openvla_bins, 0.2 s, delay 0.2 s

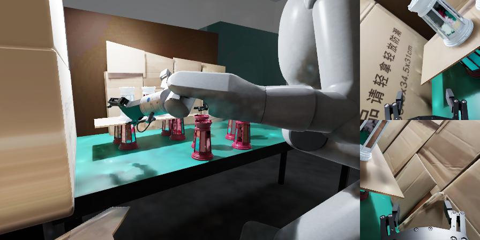R 86 -97 1040, -100 -4 -3, 2 -83 55, 71. L -184 -21 608, -75 11 66, 56 65 52, 71. Camera 252, 0 -98 -19

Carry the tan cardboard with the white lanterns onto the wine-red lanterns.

125 133 125 152 115 130 255 123 132 131 116 133 151 255
